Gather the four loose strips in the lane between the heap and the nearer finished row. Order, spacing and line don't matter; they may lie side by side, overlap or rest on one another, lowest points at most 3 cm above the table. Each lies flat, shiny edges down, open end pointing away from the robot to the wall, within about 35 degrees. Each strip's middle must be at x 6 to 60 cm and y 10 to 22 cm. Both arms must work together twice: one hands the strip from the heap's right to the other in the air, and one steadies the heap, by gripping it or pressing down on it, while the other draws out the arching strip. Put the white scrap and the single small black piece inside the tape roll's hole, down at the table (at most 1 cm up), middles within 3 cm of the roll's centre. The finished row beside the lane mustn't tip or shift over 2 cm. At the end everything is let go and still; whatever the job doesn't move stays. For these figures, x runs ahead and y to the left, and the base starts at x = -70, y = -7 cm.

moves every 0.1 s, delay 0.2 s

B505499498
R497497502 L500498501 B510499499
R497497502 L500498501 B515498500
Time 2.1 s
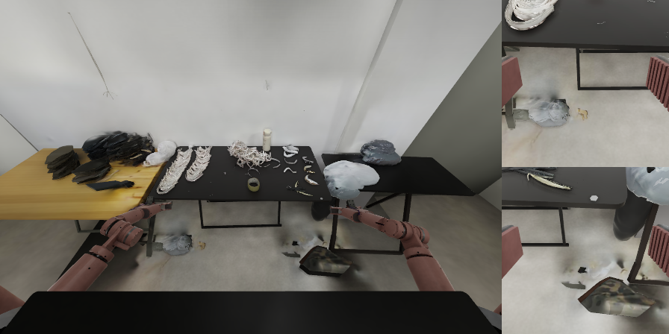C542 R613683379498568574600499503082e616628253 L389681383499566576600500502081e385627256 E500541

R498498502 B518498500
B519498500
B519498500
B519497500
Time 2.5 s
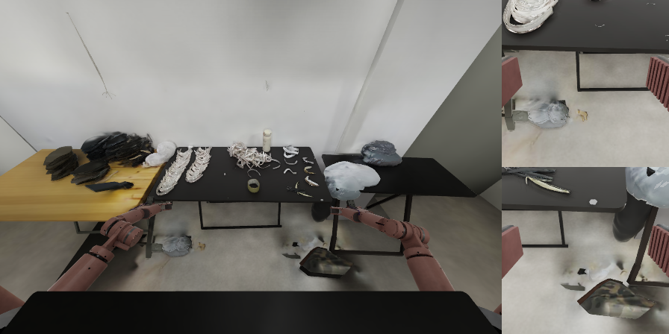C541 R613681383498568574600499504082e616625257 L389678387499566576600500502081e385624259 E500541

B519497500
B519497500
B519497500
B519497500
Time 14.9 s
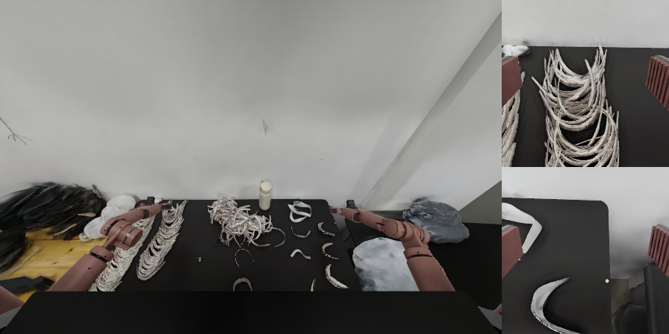C542 R611684380498568574600499504082e615629253 L387682384499566576600500502081e384628255 E500541

B505498500
hold
hold
hold
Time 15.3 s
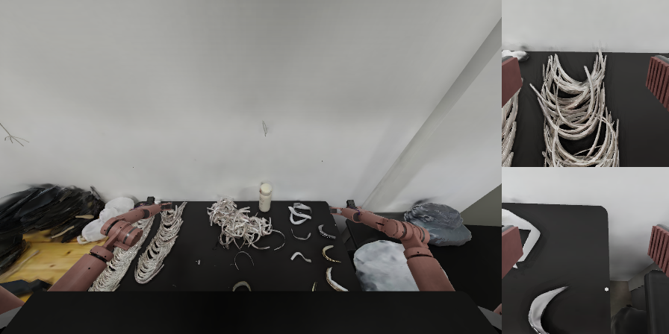C542 R611684377498568574600499504082e615628251 L388682380498566575600499503081e385628253 E500541

L505506498498500499500e501500502
L520521489492499495500e505501506
L540537477485497491500e511501510
L556548465479497490500e515501515
L566550452474497490500e518500518
L569546441472497492500e521499520
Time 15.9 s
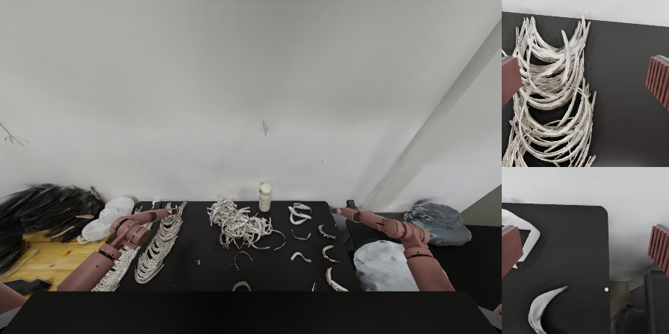C542 R611684377498568574600499504082e615628251 L405699368504583556599488509081e389628257 E500541

L564536434472497496500e522498520
L555525431473498500500e522497520
L543514437476499503500e521496519
L529506445480500506500e519496516
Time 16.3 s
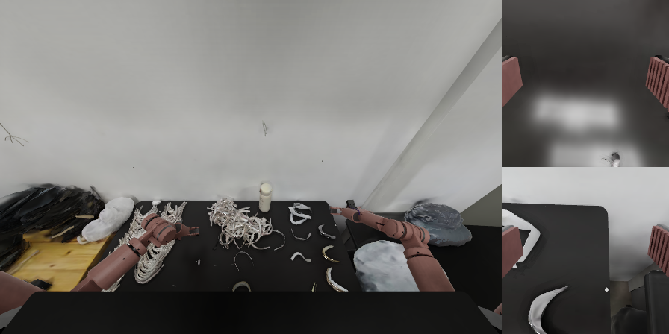C542 R611684377498568574600499504082e615628251 L428712342507597522598489519081e396627264 E500541

L518500460486501506500e514496512
L509498478493500503500e508498506
L503499492e503499502
L501500498
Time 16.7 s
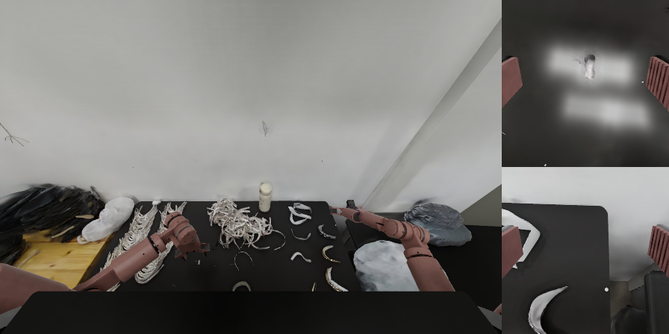C541 R609683377498568574600499504082e613628250 L434713324499600500598500520081e401625268 E500541

hold
hold
hold
L501501500500500500474
L501502500500500500474
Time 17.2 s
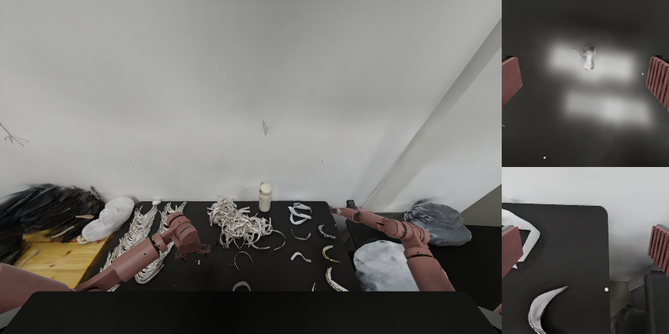C541 R609683377498568574600499504082e613628250 L434713324499600500598501521078e401625268 E500541

L501502500500500500481
L501502500
L501502500500500500474
L502502500500500500474
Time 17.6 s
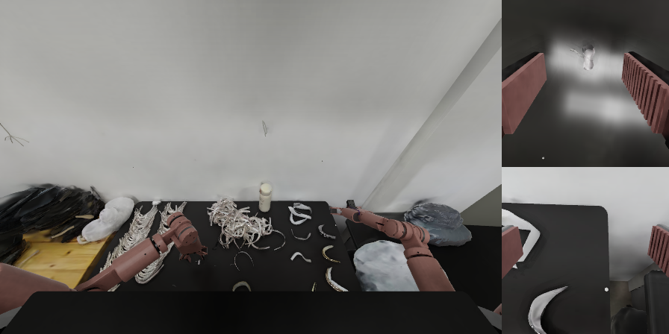C541 R609683377498568574600499504082e613628250 L435714323499600500598501521050e401625269 E500541

L502502500500500500482
L501502500
L500502500
L500503500
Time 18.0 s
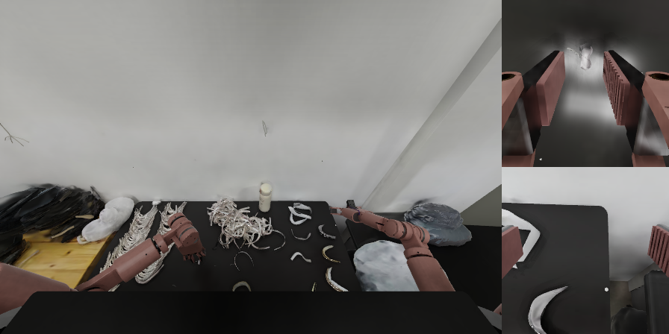C541 R609683377498568574600499504082e613628250 L435714323500600500598500521028e401625269 E500541

L500503500
L500502500
L501503500
L500503500
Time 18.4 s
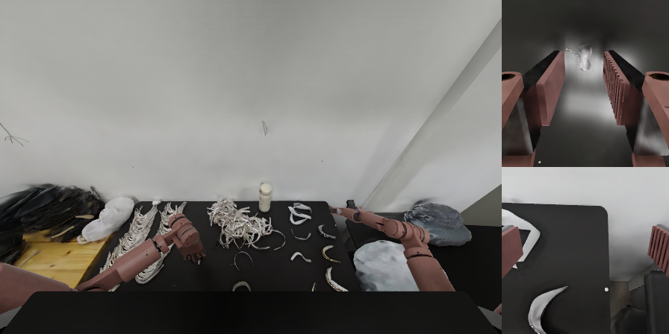C541 R609683377498568574600499504082e613628250 L435715323500600500598500521028e402625269 E500541

L500502500
L500502500
L500502500
L500502500
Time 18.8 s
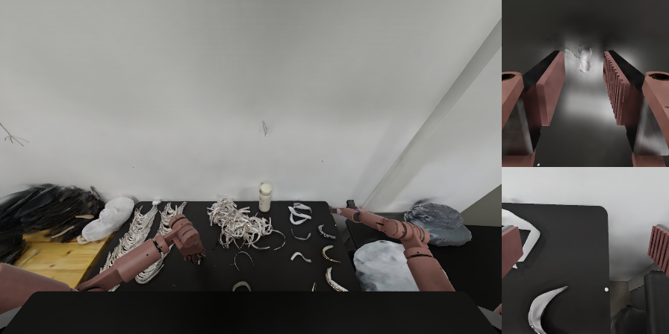C541 R609683377498568574600499504082e613628250 L435716323500600500598500520028e402625269 E500541

L500503500
L500503500
L500503500
L500503500
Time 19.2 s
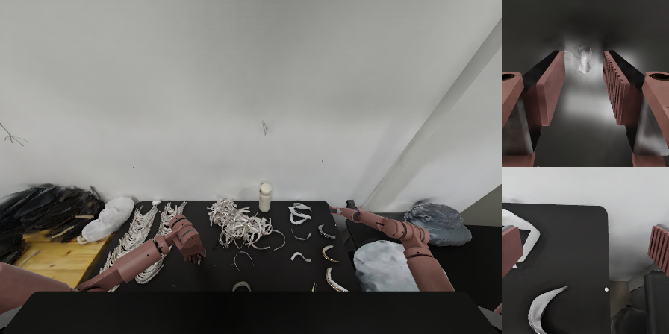C541 R609683377498568574600499504082e613628250 L435717323500600500598500520028e402625269 E500541

L500503500
hold
L500501500
L500502500
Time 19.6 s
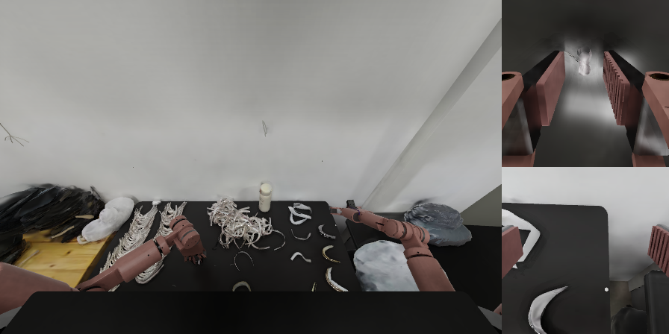C541 R609683377498568574600499504082e613628250 L435718323500600500598500520028e402625269 E500541

L501503500
L500503500
L500503500
L500503500
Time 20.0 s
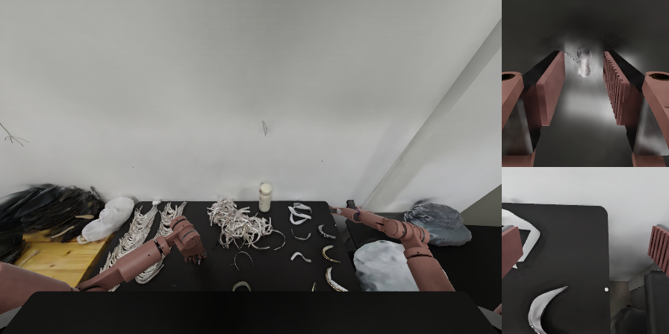C541 R609683377498568574600499504082e613628250 L435719323499600500598501520028e402625269 E500541

L500503500
L500502500
L500502500
L500503500
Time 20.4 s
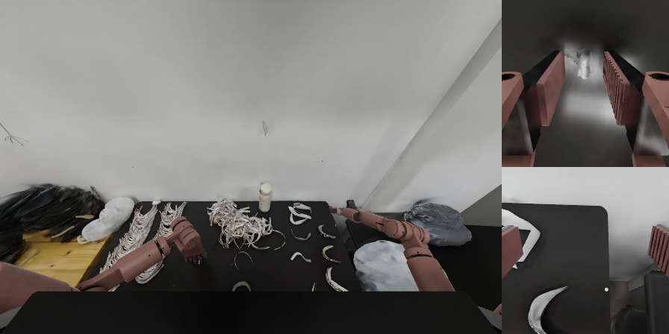C541 R609683377498568574600499504082e613628250 L435720323499600500598501520028e402625269 E500541

L500503500
L500503500
L500503501
L500500500
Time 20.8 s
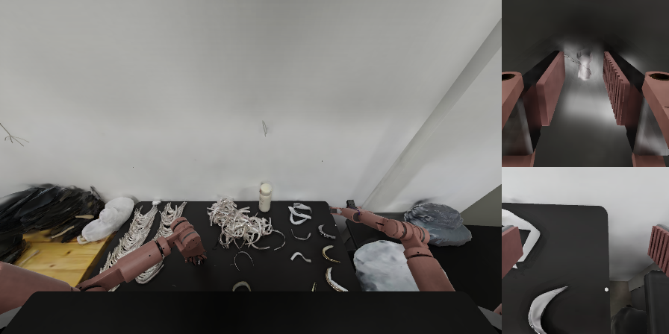C541 R609683377498568574600499504082e613628251 L435721323499600500598501521028e402625269 E500541

L500500500
hold
L500500500
hold
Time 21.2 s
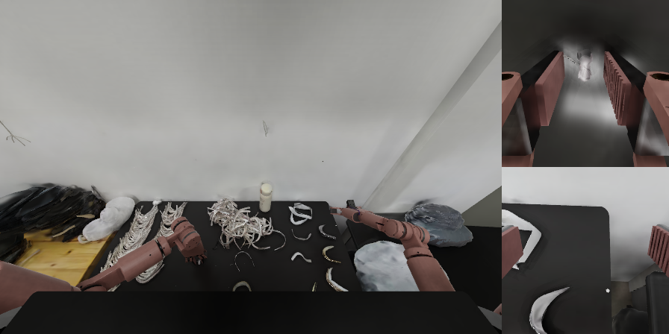C542 R611684377498568574600499504082e615628251 L438721324500600500598500520029e404625270 E500541

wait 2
L500500500500500500472
L500500500500500500472
L500500500500500500483
L499500500500500500493
L500500500500500500493
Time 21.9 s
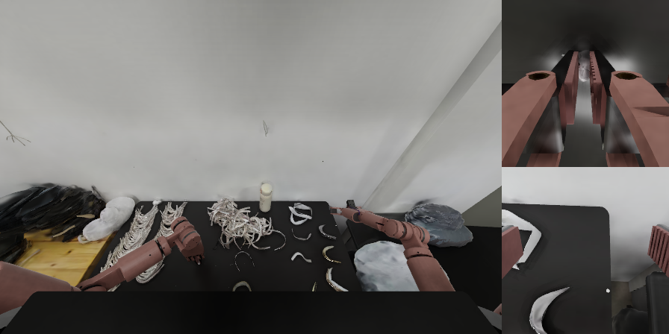C542 R611684377498568574600499504082e615628251 L438721324500600500598500520008e403625270 E500541

L500500500500500500493
L500477500500508500493
L499454500500516500493
L501447501500519500493
L501447501500519500493
L501469502501511499493
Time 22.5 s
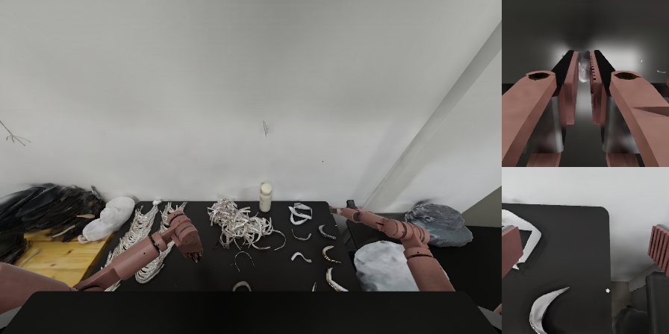C542 R611684377498568574600499504082e615628251 L437704323499600499600501497008e401625271 E500541

L501493502
hold
hold
hold
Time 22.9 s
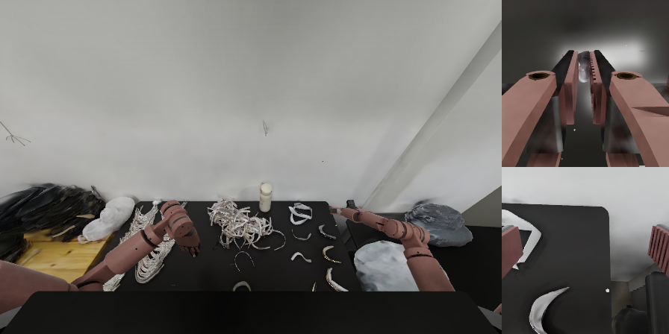C542 R611684377498568574600499504082e615628251 L438698324500600500600500491008e401625273 E500541

L508503495499502500493e505500500
L531509481498508500493e516499499
L558515465496517500493e530498497
L576516452496523500493e541495496
L584511445498526499493e545492493
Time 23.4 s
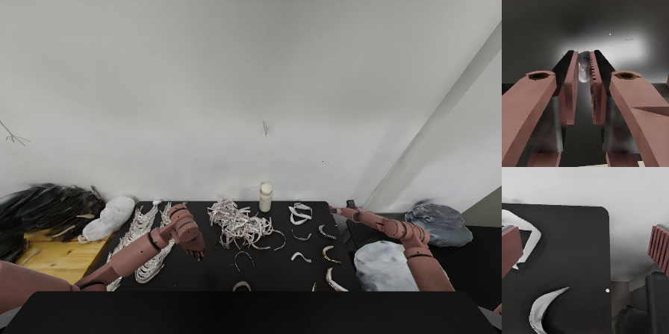C542 R611684377498568574600499504082e615628251 L450702316499600496598500478008e408624272 E500541

L580505447501527499493e545489492
L569499455503525499493e542487492
L553496467504519499493e533488494
L532496481503512499493e521491496
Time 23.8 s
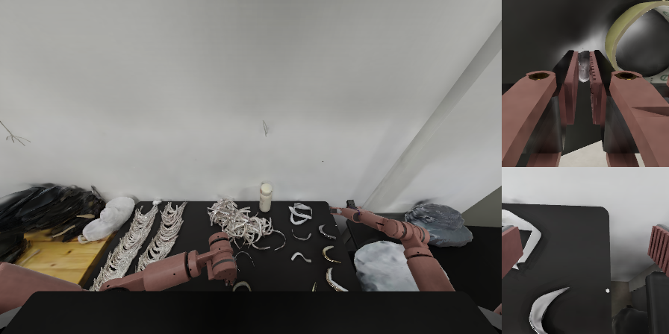C542 R611684377498568574600499504082e615628251 L483705295499600498583500444008e424621270 E500541

L512498493501505500493e508496499
L503499499
hold
hold
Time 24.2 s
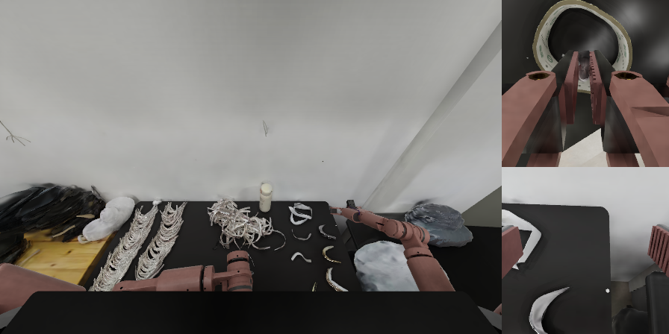C542 R611684377498568574600499504082e615628251 L491704290499600500576501435008e431618268 E500541

hold
L501506502
L503511504
L503512505
L503512506
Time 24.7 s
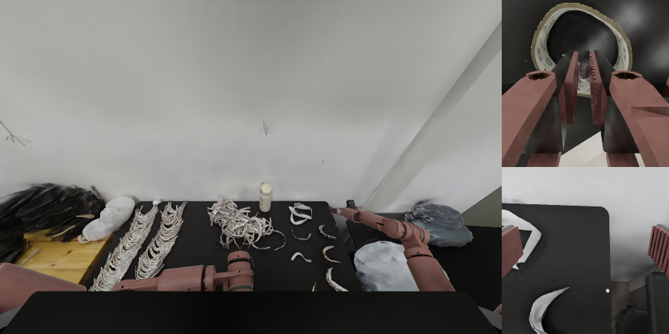C542 R611684377498568574600499504082e615628251 L491707291499600500576501435008e432617269 E500541

L502508504
L501508501
L500512500
L499514500
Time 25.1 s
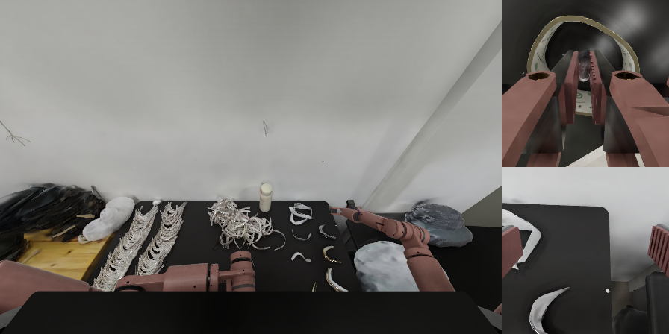C542 R611684377498568574600499504082e615628251 L492712292499600500576501435008e433616270 E500541

L499514500
L500514500
L500514500
L500513500
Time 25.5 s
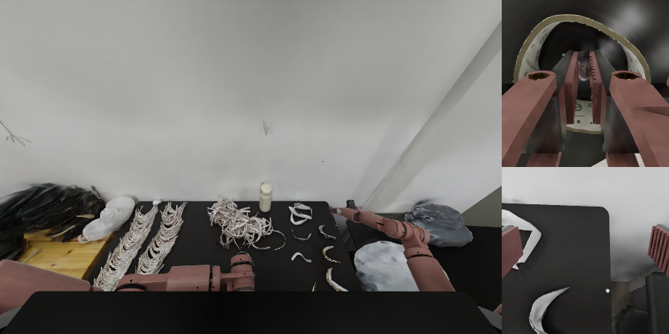C541 R609683377498568574600499504082e613628250 L490716292499600500576501435008e432614270 E500541

L500507501500500500515
L500501501500500500515
L500500500500500500513
hold
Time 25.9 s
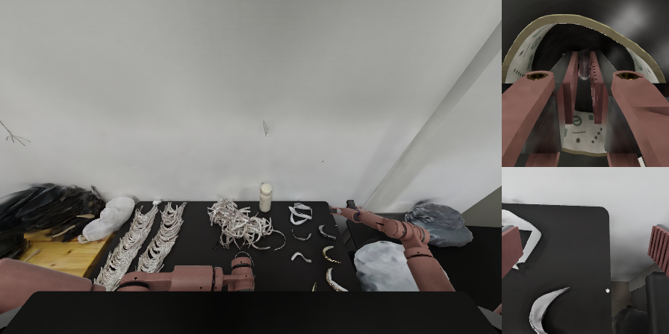C541 R609683377498568574600499504082e613628250 L490720292499600500576501435020e434613271 E500541

hold
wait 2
L500477500
L500454500
L495453507502491499509
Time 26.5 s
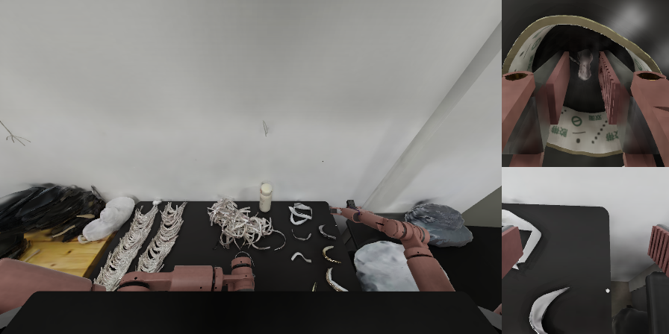C541 R609683377498568574600499504082e613628250 L490713292498600500576501435021e432615270 E500541

L489458514503483498509
L493477509501490499506
L498495502
L500500500
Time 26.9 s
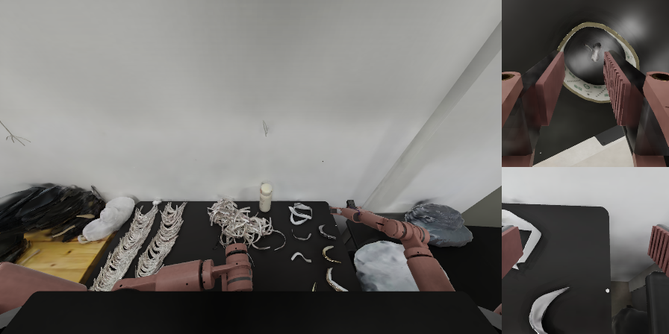C541 R609683377498568574600499504082e613628250 L488699296500600503585501447029e428617269 E500541

hold
hold
L490508509500498500500e492503504
L466526537500491501500e476505518
L437539571501484501500e460504534
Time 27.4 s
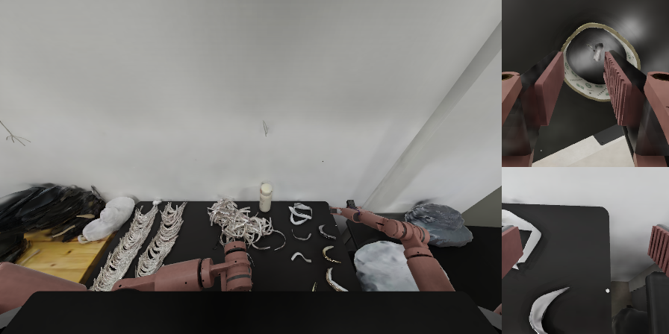C541 R609683377498568574600499504082e613628250 L484702299500600502586501450029e423618273 E500541

L419535596504479499500e450500542
L422520598506478498500e453495539
L444506571505484498500e469493527
L477499531502494499500e488496511
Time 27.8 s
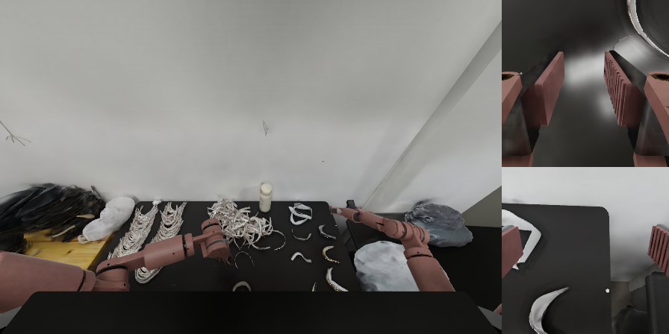C541 R609683377498568574600499504082e613628250 L457714331501600506596501473029e411618282 E500541

L495500506
hold
hold
hold
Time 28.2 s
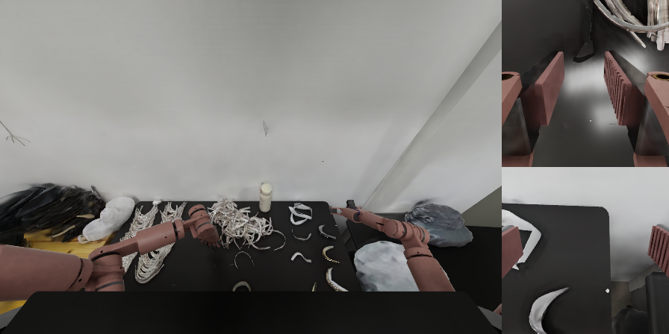C541 R609683377498568574600499504082e613628250 L451714339501600508598501478029e406617287 E500541

L500505501500494500500
L500510502500489500500
L501513501500494500500
L501514501
L500511501
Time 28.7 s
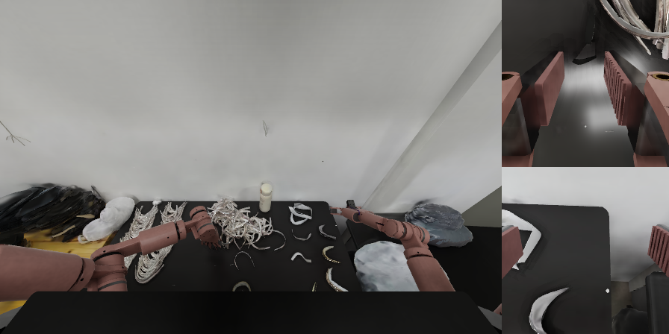C541 R609683377498568574600499504082e613628250 L452717339501600508599500488029e408616287 E500541

L500507501
L500505500
L500503500
hold
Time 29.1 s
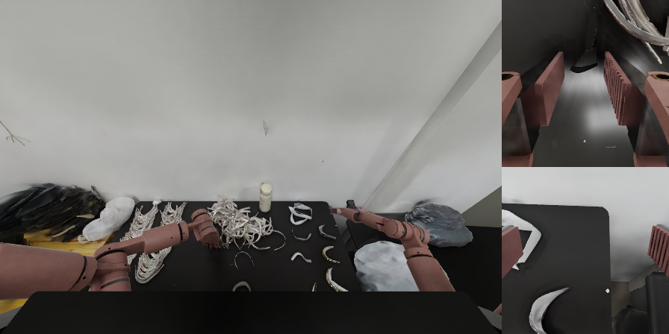C541 R609683377498568574600499504082e613628251 L452721340500600508599501488030e409615288 E500541

L500500500500500500469
L500500500500500500469
L498501500500500500479
L500500500 B500500500
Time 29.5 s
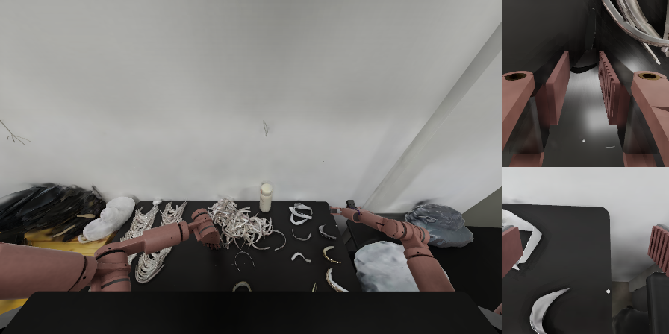C541 R609683377498568574600499504082e613628250 L452720340501600509599500488013e409615288 E500541

L500500500
L500493499
L499495499500500500514
hold
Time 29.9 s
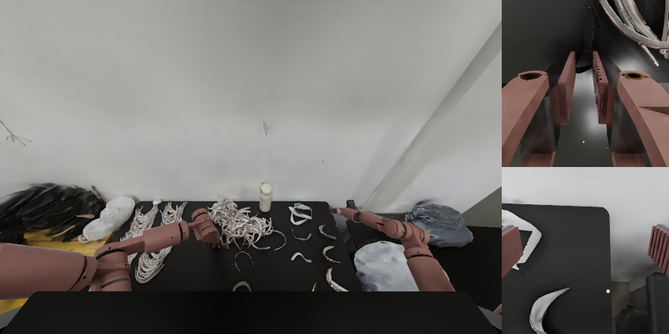C541 R609683377498568574600499504082e613628250 L452719339500600508599501488013e409616288 E500541

L500500500500500500496
L500500500500500500489
L500500500500500500492
hold
